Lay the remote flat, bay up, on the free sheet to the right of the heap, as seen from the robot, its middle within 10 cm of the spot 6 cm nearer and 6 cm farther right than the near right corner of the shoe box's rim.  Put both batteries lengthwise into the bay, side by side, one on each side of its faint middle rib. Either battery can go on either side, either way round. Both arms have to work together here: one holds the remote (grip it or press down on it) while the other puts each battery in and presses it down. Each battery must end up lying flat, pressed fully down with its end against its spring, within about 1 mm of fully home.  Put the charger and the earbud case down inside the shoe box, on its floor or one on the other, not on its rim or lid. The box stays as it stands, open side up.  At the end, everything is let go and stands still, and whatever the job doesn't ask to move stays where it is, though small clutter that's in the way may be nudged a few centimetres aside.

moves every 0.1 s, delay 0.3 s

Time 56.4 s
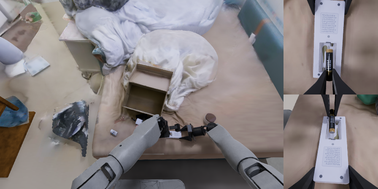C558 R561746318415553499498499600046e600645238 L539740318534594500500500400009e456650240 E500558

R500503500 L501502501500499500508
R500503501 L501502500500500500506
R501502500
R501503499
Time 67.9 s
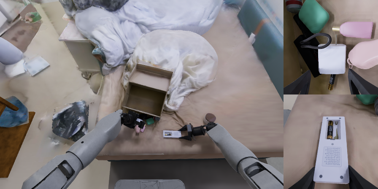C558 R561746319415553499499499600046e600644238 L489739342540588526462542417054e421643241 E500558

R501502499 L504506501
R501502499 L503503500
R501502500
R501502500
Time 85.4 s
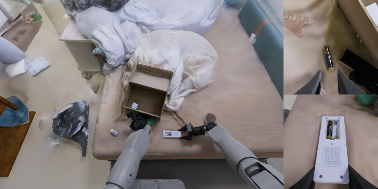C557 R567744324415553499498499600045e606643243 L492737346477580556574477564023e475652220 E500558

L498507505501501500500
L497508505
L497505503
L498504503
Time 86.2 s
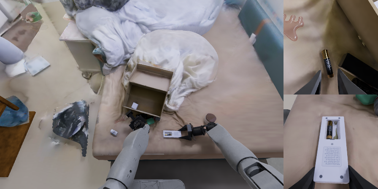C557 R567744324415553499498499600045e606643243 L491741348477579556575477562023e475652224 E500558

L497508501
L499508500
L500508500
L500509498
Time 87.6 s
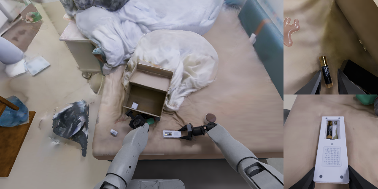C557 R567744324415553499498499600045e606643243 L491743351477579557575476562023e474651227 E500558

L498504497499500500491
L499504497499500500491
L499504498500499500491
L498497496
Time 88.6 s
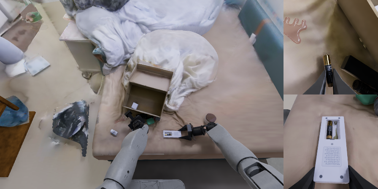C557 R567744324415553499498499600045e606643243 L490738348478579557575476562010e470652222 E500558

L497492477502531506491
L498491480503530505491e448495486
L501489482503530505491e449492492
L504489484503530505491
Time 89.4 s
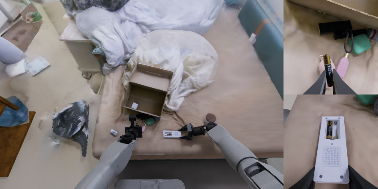C557 R567744324415553499498499600045e606643243 L497728330521576561598482489010e435649209 E500558

L514489502504530505491
L521491505504530504491e484490537
L523492509504529504491e493492540
L530493509503529504491
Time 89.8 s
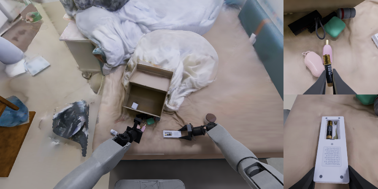C557 R567744324415553499498499600045e606643243 L502725324542576549584488447010e419643217 E500558

L531492510503528504491
L518492514504518502491
L520492515504519502491
L528495507503526503491
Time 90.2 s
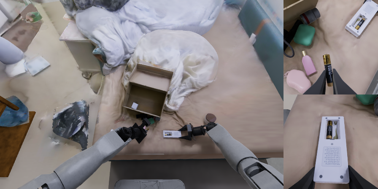C557 R567744324415553499498499600045e606643243 L512724322555578530555493417010e415639231 E500558

L535497506503530504491
L530491515504519501491
L533490517505520501491
L543501513503519501491
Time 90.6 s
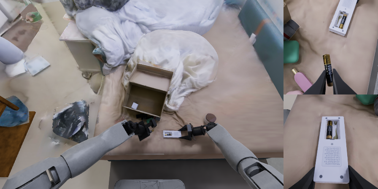C557 R567744324415553499498499600045e606643243 L519726321558580512527495404010e417636245 E500558

L550511514502515502491
L544505511502508499491
L544507507501504498491
L542514507
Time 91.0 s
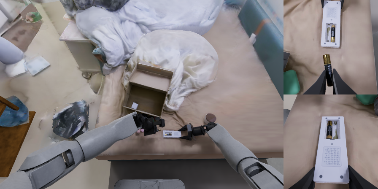C557 R567744324415553499498499600045e606643243 L530726326557582500501499400010e427634258 E500558

L528521504
L521516498e527509497
L513508497e514507495
L507507494
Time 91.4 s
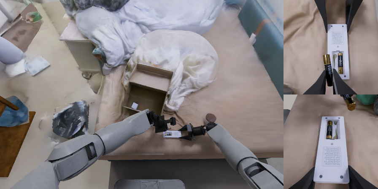C557 R567744324415553499498499600045e606643243 L547730329559581497497499400010e443636264 E500558

L503505495
L503505496
L503504497
L503503497
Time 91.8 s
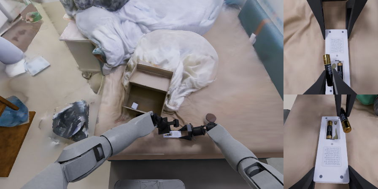C557 R567744324415553499498499600045e606643243 L551733327559581498496500400010e449638263 E500558

L503502498
L502501500
L502500500
L502500501
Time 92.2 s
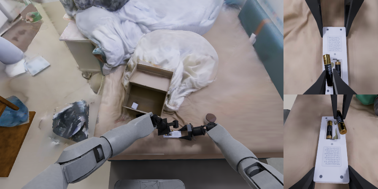C557 R567744324415553499498499600045e606643243 L551735326559581497497499400010e449638262 E500558

L503500501
L502501500
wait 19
L498505499500508502491
L497508497501515503491
L496508502501511502491
L502504506501503500491
L503505503
L503507499
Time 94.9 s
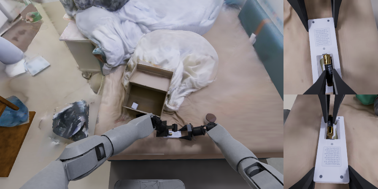C557 R567744324415553499498499600045e606643243 L548739323555583491484500401009e450638264 E500558

L501506499499500500514
L500504499499500500507
L501502499499500500505
L501502499
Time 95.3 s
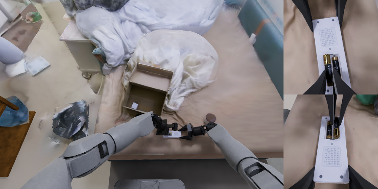C557 R567744324415553499498499600045e606643243 L549739325555583491482501402010e452637266 E500558

L501502499
hold
L501494499
L501487499
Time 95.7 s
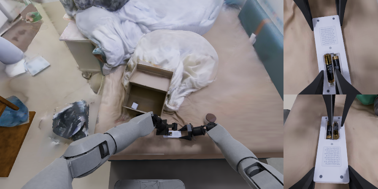C557 R567744324415553499498499600045e606643243 L549740325555583491483501402016e453637266 E500558

L508487503500496497504
L513491507500493494500
L507498506500494496500
L507503500499495497507
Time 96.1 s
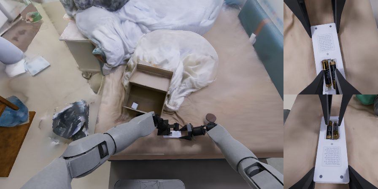C557 R567744324415553499498499600045e606643243 L552736324557582490482500402017e452637266 E500558

L509502502499494496506
L511502502499494495500
L509501502499496496500
L509502499500498498500
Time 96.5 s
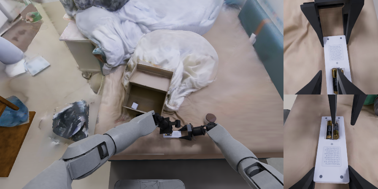C557 R567744324415553499498499600045e606643243 L555734327562578495491501400023e453638265 E500558

L507504497
L505506496500499499500
L504506495
L504507495
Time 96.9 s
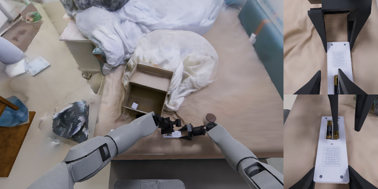C557 R567744324415553499498499600045e606643243 L558734328565576498495501400024e454639263 E500558

L503506496
L502504498
L501503499
L500503500
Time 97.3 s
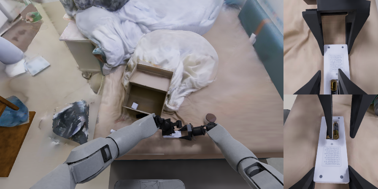C557 R567744324415553499498499600045e606643243 L559735327566575498496500400024e456640262 E500558

L499503500
L500502500
L500502500
L500502500
L500502500
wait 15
L500502499
hold
L502505498500500500482
L503509497500500500482
L503509496500500500491
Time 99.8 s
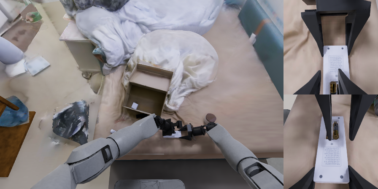C557 R567744323415553499498499600045e606643243 L559736326566575498496501400024e456640262 E500558

L502508495
L497506497
L493506499
L491504499
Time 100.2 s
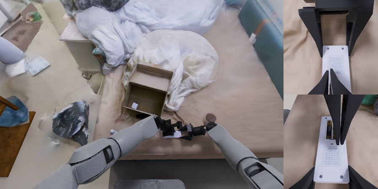C557 R567744323415553499498499600045e606643243 L560737326566575499497501400003e458640261 E500558

L491503499
L490504499
L488504499
L489503499
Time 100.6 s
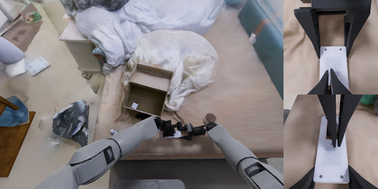C557 R567744323415553499498499600045e606643243 L560738325567574498497501400003e458640261 E500558

L489503499
L493501498
L497498497
L498503497
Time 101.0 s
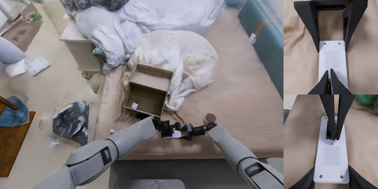C557 R567744323415553499498499600045e606643243 L558738325567574498497501400003e455640260 E500558

L499508498
L500511499
L498513501
L495513501
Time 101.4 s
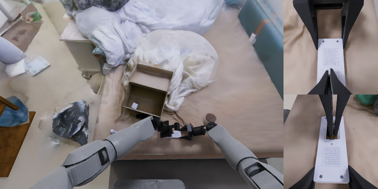C557 R567744323415553499498499600045e606643243 L556737324567574498496501400003e453640260 E500558

L494512500500499503500
L494503496500499503500
L494494496500499503500
L495488495
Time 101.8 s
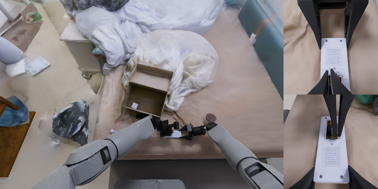C557 R568744324416553499499500600045e606642243 L557738326569573498497501400003e455640260 E500558

L495483498
L494491501
L495498501
L497502501
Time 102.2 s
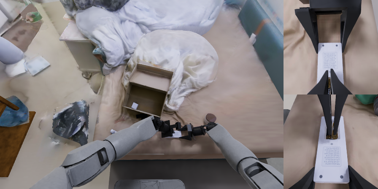C557 R568744324415553499499499600045e606642243 L558734324567574499497501400003e452640260 E500558

L498502500
L499502500
hold
hold
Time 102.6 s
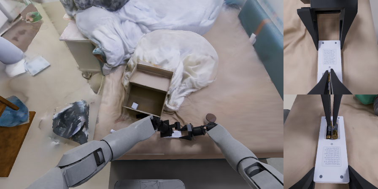C557 R568744324415553499499499600045e606642243 L556733324567575499497501400003e450640260 E500558

L499502500
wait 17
L508503501
L515504502
L514503503
L517502501
L515503501
L511506502
L507504501
